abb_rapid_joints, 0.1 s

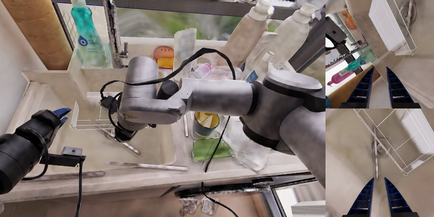R joints -71 -25 70 -93 121 -79 120, 350 40 -20, 14 15 -98, 78 -63 2, 27. L joints 19 47 -13 -142 -178 -42 -12, 373 224 77, 84 -20 -50, -36 49 -80, 31. Camera 115 7 507, 53 -15 -83, -10 -99 12
T_ROB_R: MoveAbsJ [-71.1,-25.3,69.8,-92.7,121.3,-78.7,120.1], vmax, fine, tool0;
T_ROB_R: g_MoveTo 26.8;
T_ROB_L: MoveAbsJ [19.2,47.2,-12.5,-141.5,-177.5,-42.2,-11.6], vmax, fine, tool0;
T_ROB_L: g_MoveTo 30.8;

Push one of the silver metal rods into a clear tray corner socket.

T_ROB_R: MoveAbsJ [-67.9,-18.8,73.8,-79.3,122.7,-72.7,113.9], vmax, fine, tool0;
T_ROB_R: g_MoveTo 25.9;
T_ROB_L: MoveAbsJ [20.6,49.5,-13.1,-141.3,-177.9,-40.0,-1.8], vmax, fine, tool0;
T_ROB_L: g_MoveTo 30.4;
